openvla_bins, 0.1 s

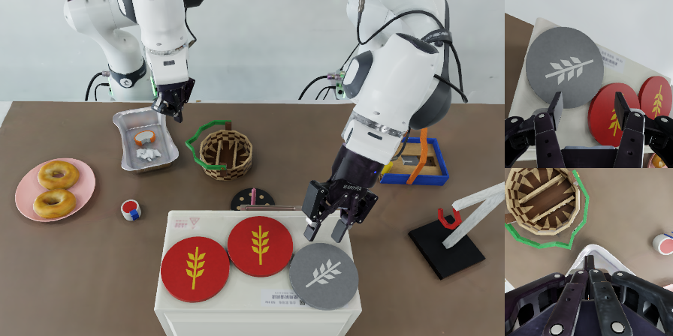R -177 -121 928, -3 60 80, -53 67 -52, 0. L 123 118 683, -35 88 32, -83 -14 -54, 61. Camera 887, 3 -59 -80

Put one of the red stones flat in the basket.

128 128 128 128 128 128 0 113 134 127 121 148 120 174
